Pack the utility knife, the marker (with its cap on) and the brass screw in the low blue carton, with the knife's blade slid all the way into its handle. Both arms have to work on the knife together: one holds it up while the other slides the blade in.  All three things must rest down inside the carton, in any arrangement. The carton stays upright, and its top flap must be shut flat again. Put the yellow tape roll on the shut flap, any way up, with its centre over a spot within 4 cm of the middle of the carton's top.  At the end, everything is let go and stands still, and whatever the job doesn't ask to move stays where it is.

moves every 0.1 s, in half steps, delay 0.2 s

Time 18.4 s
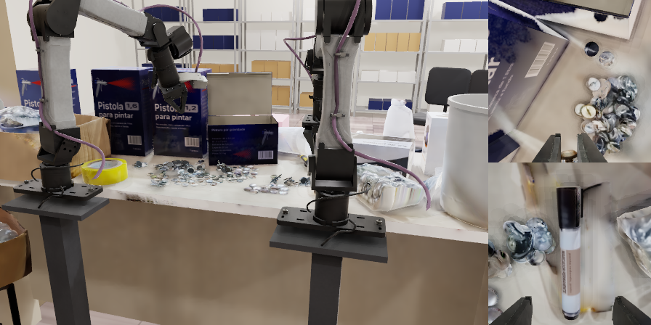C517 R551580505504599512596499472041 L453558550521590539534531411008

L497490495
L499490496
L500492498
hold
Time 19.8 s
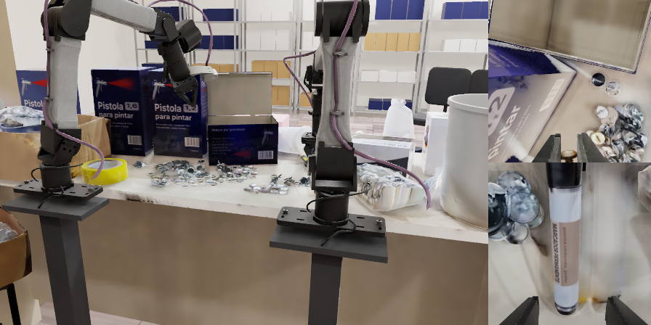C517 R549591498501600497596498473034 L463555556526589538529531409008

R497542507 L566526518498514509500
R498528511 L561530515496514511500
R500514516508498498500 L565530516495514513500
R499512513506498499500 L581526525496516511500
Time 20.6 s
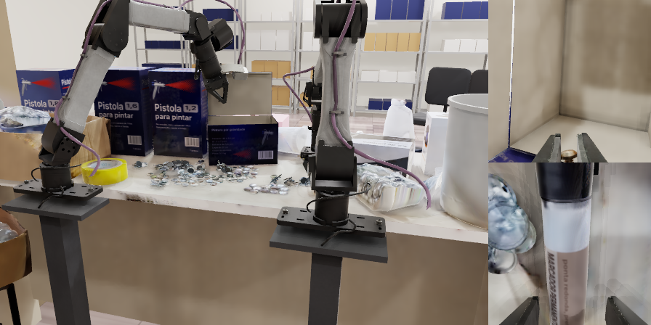C517 R549599498501600498596499473032 L484554566529588537516533407008

R499502504502500500492 L545596510490512512500
R498500502502500500492 L524614499486510511500
R498500502500500500492 L511610493486506509500
R498500502500500500492 L511614504489504505500
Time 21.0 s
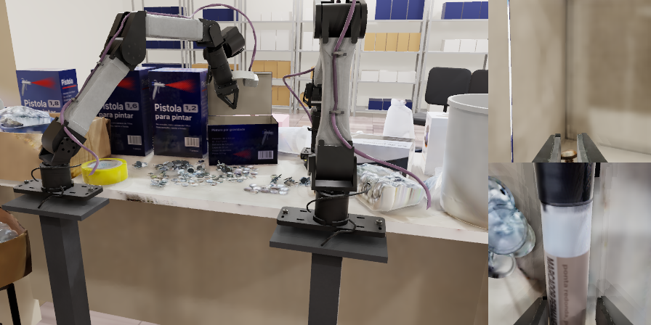C517 R549599498501600499596499473022 L491561570527590534511532406008

R498500502500500500492 L512624508489504505500
R500500502500500500492 L508622510491502504500
R498478502500500500495 L505624515491502504500
R497460503500500500495 L503616514490502502500
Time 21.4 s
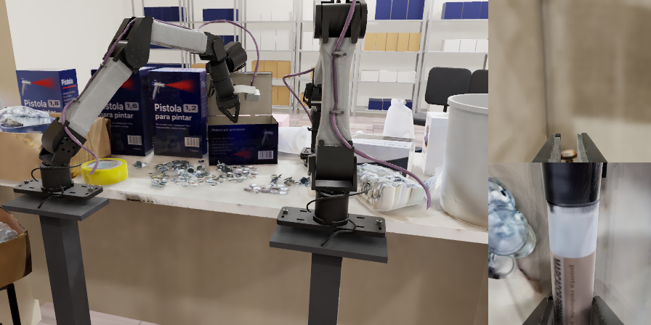C517 R549599498501600499596499473017 L492573570527592530509528405008

R495448505500500500506 L503608512492502502500
R495444507 L504594507492502502500
R495442507 L502580502493502504500
R495446503 L504570499493502504500
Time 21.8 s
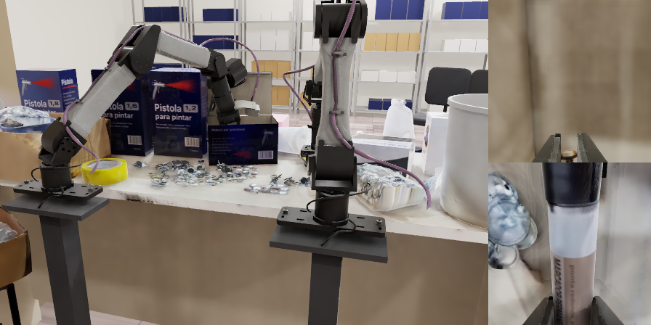C517 R549596499501600497596499473017 L492584573527592528509526404008

R495450503 L502564498493500504500
R495454503 L500560498495500503500
R495456503 L500556498495500503500
R495458503 L498556498495500503500
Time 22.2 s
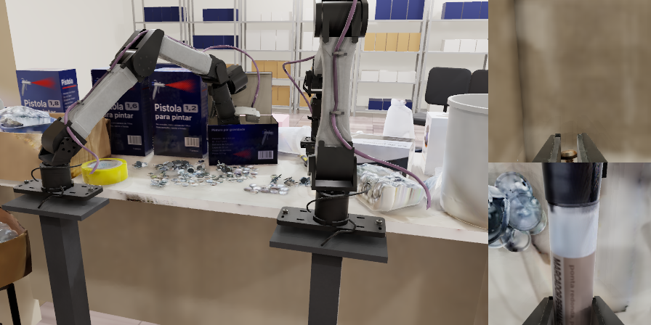C517 R549591499501600497596499474018 L493587573527593527508525404008

R495458505 L497560495493500504500
R495458507 L495564495491500504500
R495462507 L494564493491500506500
R497468505 L494562491491500506500
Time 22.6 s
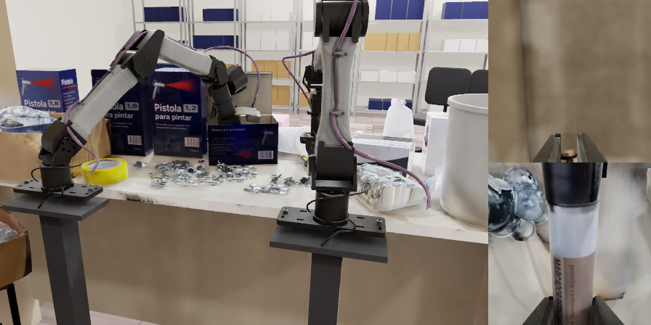C517 R548589499501600496596498474018 L493587574528592528509526404008

R497472505 L494556491493500506500
R497474505506500499500 L496550491493500506515
R497474507506500499500 L496550491493500506515
R498474509508500498500 L496550491493500506509
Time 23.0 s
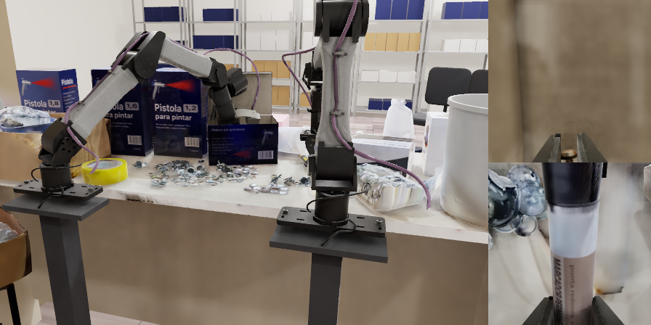C517 R548588498500600496596498474018 L493589574528592527509525404012

R498478509506502499500 L494546491493500506500
R499488504 L496532491495500503500
L499514494
hold
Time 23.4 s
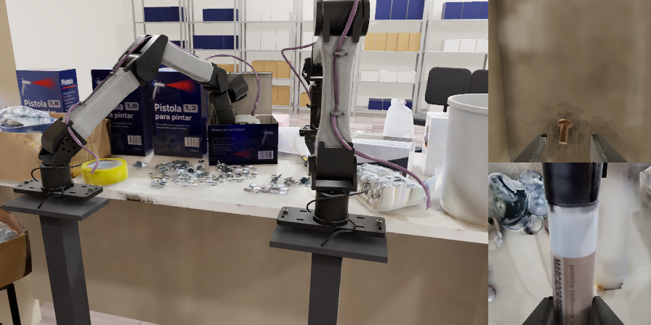C517 R548584500501600499596499473018 L492595573525594524508523403022

L504494501
L502496502
L502496500
L502496500
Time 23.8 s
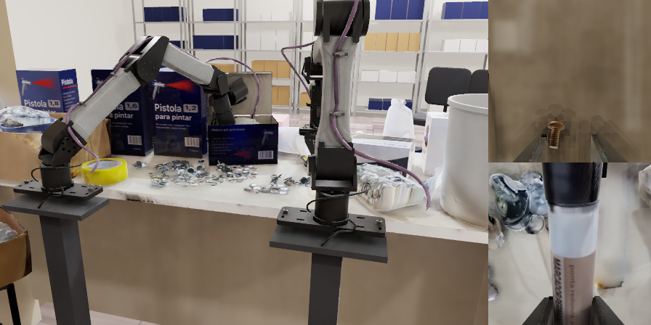C517 R548584499501600499596499473018 L492596573526594524508522403022

hold
hold
L502496500
hold
hold
L500496500
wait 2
R493492514503488497500 L501468496502500500500
R487482525505478495500 L502438489506500499500
R482472539508470492500 L501410485508500500500
R491478533506476492500 L500410490508500498500
R494482528504474491500 L504390489510500498500
R494484526502472489500 L504382489512500497500
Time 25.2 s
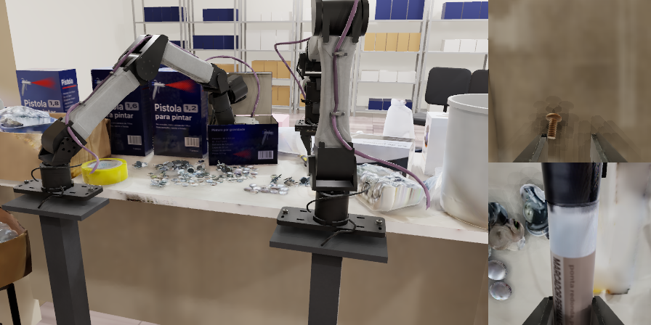C517 R544581504502600504599499483018 L492591572525594524508522403022

R489478535504468489500 L501374485512498499500
R494484528502474491500 L499396486510498500500
R496486528502474489500 L496394482512498499500
R494486528501472487500 L489394480510498500500
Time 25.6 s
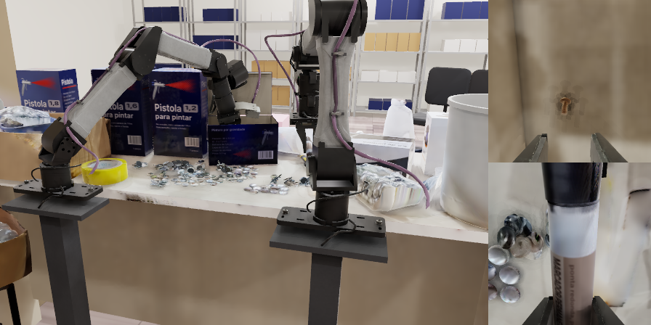C517 R541577509504600509600496496018 L493579571526593527507526404022

R488480538503466487500 L486386476511498502500
R492486528502474489500 L490400484510498500500
R493484532502470489500 L477404472512498489500
R492482537503466487500 L460412458510498479500
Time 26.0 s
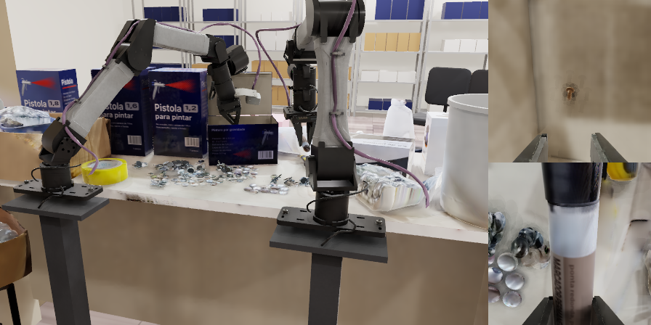C517 R539573514507599513599492509018 L493568568526592529507528404022

R490482539503466487500 L458422458509498477500
R487478542505464487500 L462416468512498464495
R487480542505464487500 L465424471515498456495
R489482541505464487500 L457444471511496459500
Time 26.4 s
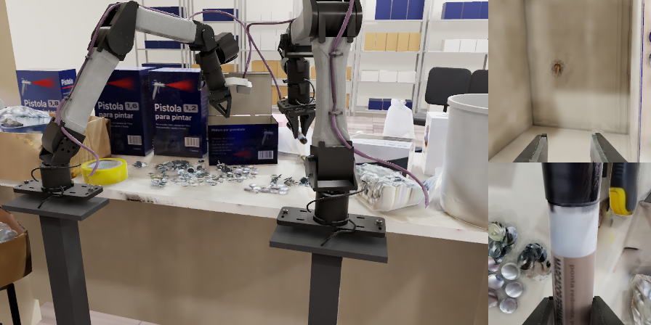C517 R536569520509598518596487525018 L484559558534589530509529405018

R485482544505462487500 L460440470512496454500
R486484548507460484500 L468434468513498450500
R486486546505464487500 L472438465512498454500
R484488549507462486500 L475436461512498452495
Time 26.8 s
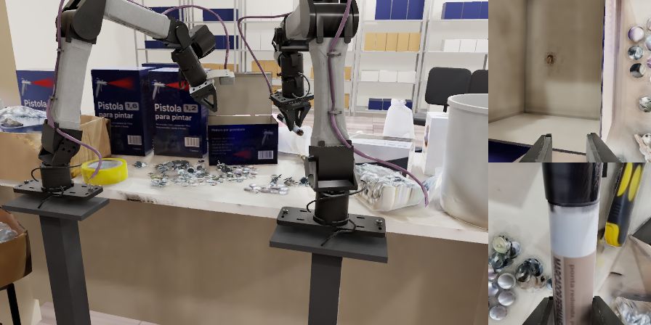C517 R533565525510597522590482539018 L475556551546583532515528405017

R483486553509460486500 L475436454513498450495
R484488549507464486500 L477446454511500457495
R482488555509462486500 L480444449510500455500
R481488562511460485500 L484442448512500452500
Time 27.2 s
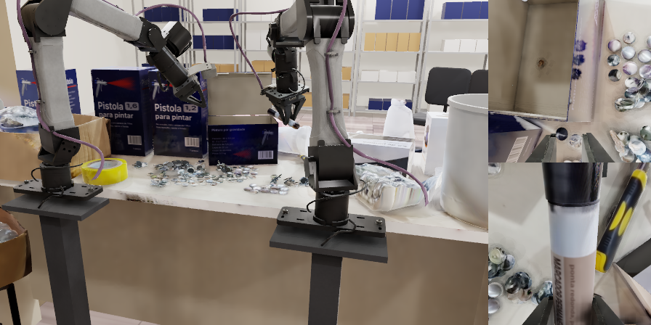C517 R529562531510596527581476554018 L468552542560573534521526406011

R482492557509464486500 L484454446511498457500
R479492562511462487500 L485450442510498455500
R478492564511462487500 L490448439510498455500
R477494563511464487500 L490454439509498457500
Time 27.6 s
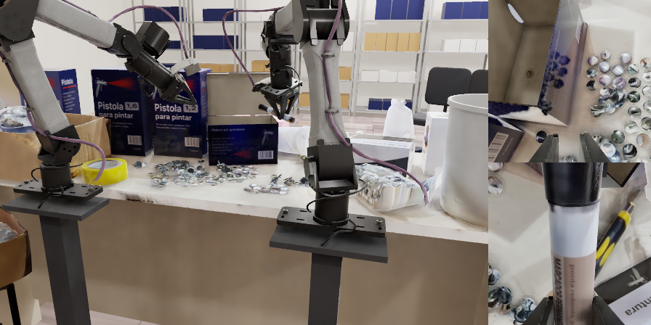C517 R526560538509594532569470566018 L464548532572559537527525407010

R476496565511462487500 L493452432508500455495
R474498567511460487500 L492452428508500455495
R476500565511462487500 L491456432509498457495
R471502572513458487500 L495460460507498468500
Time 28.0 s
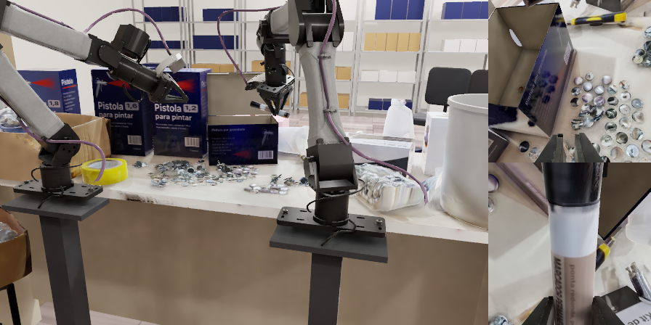C517 R522558547507592539552464577018 L460544518583542537531521407000

R464502578515452486500 L500468492506494480500
R458502587517446486500 L502478510504494489500
R455504592517444486500 L500484510505494493506
R455506590517442486500 L500486508505494493500
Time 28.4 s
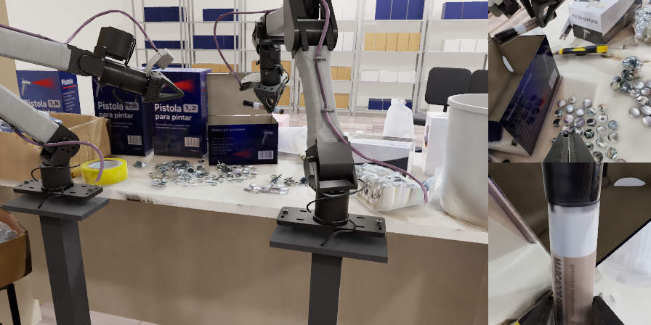C517 R518558555505590544535457583018 L460541514586534537533519407000

R454508588515442486500 L499484506506496492500
R456522580513444487500 L499486504505496495500
R457534575511448487500 L500492502
R470564556504462491500 L500496502
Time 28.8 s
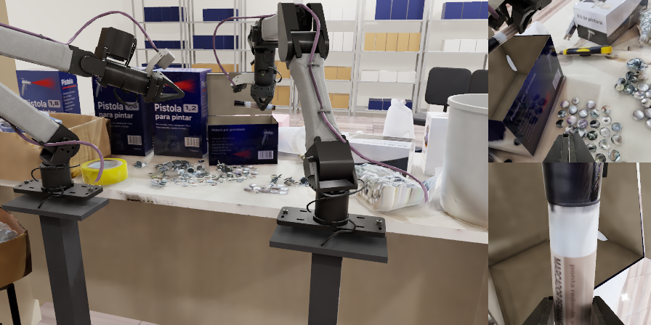C517 R512558567498586551510450586018 L460541515586533539535519408000

R478584546501476494500
R483584535498486498500
R487588534498492500500
R489590531498494500500
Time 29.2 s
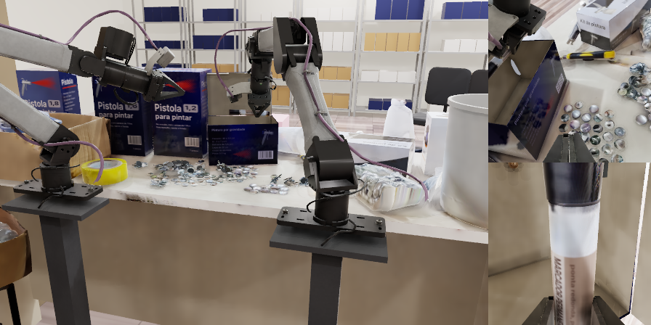C517 R509568573495587549496451587018 L460540515586531540536519409000

R491584531
R492584528498496502500
R494580526
R495576522498498502500
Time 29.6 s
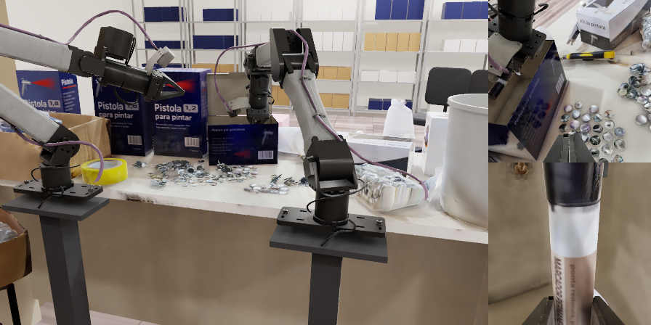C517 R508581576495588547494453588018 L460540515586531540535519409000

R497566521498498502500
R498554519
R498540519
R498532519
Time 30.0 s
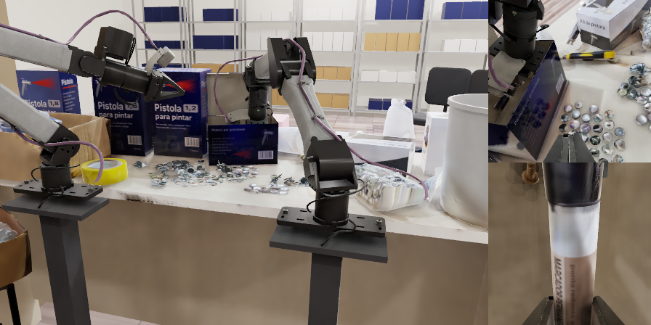C517 R508589576495590544494456589018 L460540515586531540535519409000

R498528519502498502500
R498532519
R500538516
R501540514
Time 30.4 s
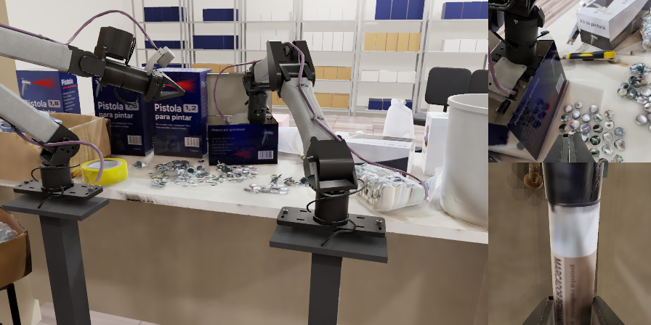C517 R508591578495589545494455589018 L460540515586531540535519409000

R501536514498498502500
R499530515
R501524512
R501522506500498502515
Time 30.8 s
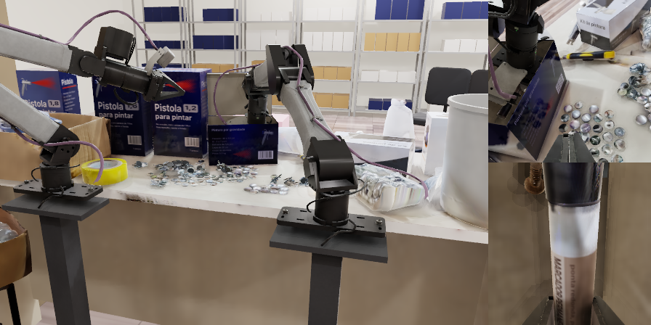C517 R507593578495590544494456589018 L460540515586531540535519409000

R503520505500498502515
R503520505500498500510
R503522505
R502522502
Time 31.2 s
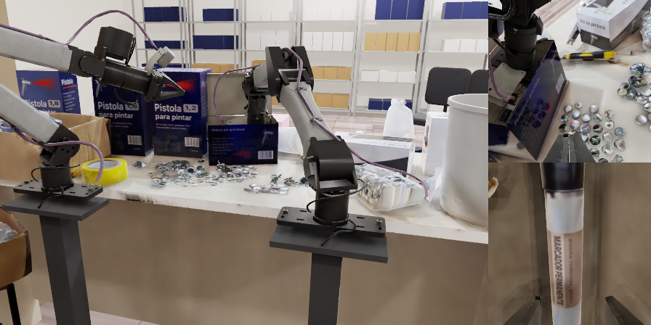C517 R507593579495589545494455589031 L460540515586531540535519409000

R502520502
R500514500
R500510500
R502506498
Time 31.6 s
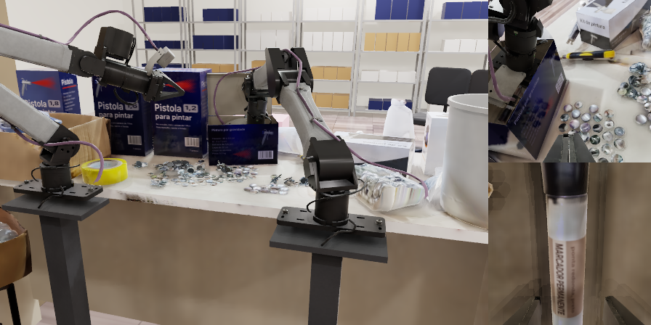C517 R507595579494589545493455589031 L460540515586532540535519409000

hold
hold
hold
hold
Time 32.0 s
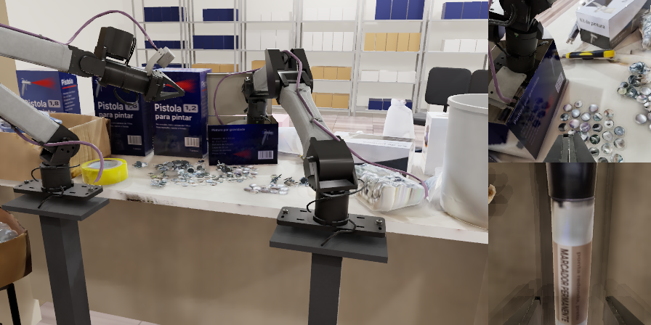C517 R507596579494590544493455589031 L460540515586532540535519408000

hold
R502452491502500502500
R503404485507500503500
R501356479513500503500
R500352490515500503500
R498326492519500504500
R509328484519500504500
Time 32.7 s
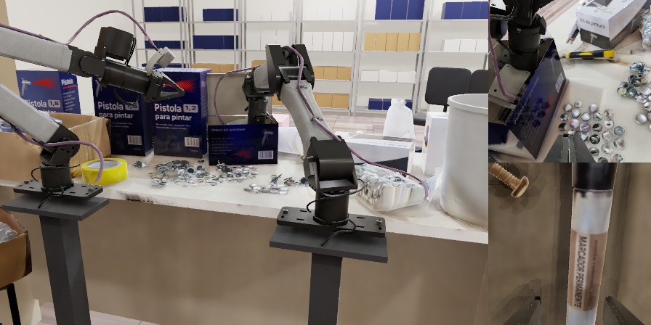C517 R507589576494590544493456589031 L460540515586532540535519408000

R518324469519500502500
R515356474517500502500
R524386472508514506500
R532424470498530509500
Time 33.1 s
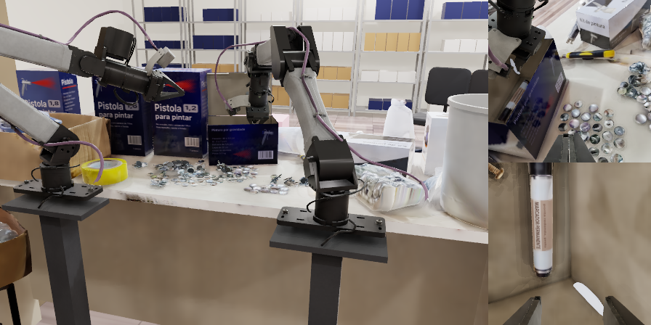C517 R508567574492585551493448585031 L460540515586532540535519408000

R546454459489542513505
R554452457489550515505
R562446455491556516505
R567442452491558516500
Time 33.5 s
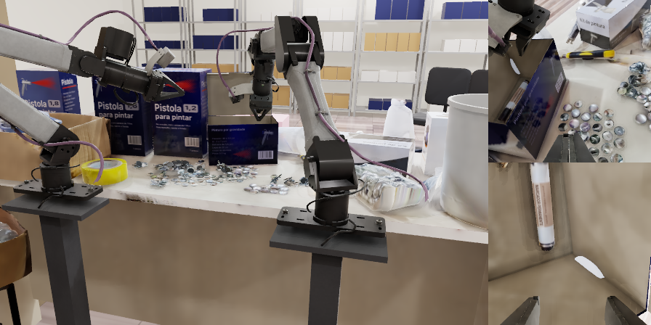C517 R513567569496589545510455589036 L460540515586532540535519408000

R567446450491558516500
R564452449491558514500
R560462448489556515506
R556468448489556515506
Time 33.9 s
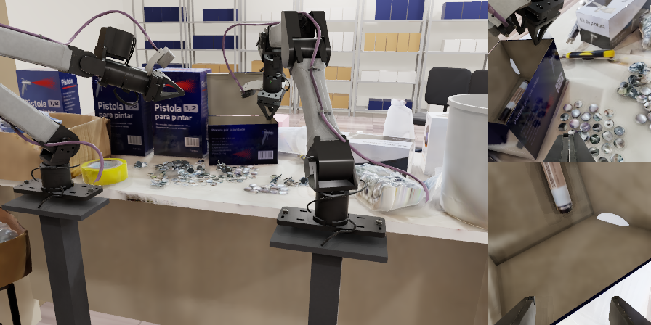C517 R522565564500592540533462587038 L460540515586532540535519408000

R553472451489556515505
R553474453491558514500
R551480454491558514500
R549486454491556514500
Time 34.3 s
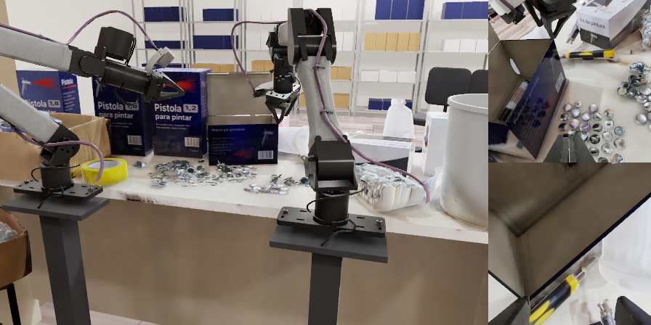C517 R530567558503595531557473578044 L460540515586532540535519408000

R546490457491556514505
R542496460491556514505
R535502463491556516506
R531508466491556516500
